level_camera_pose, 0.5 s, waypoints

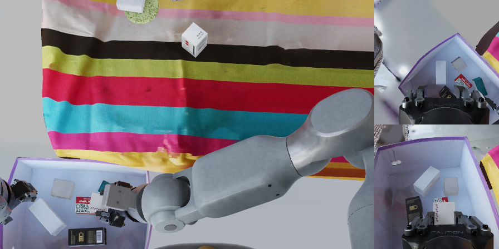R -195 1273 149, -55 83 10, 19 0 98, 35. L -330 1150 124, 0 100 0, 73 0 68, 55. Camera 1222, 0 97 25, 100 0 0
R451818287445583510519500598035 L418788281500600500573500568055

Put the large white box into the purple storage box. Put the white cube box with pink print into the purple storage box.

R446826288445583510519500598000 L417787282500600500573500568055
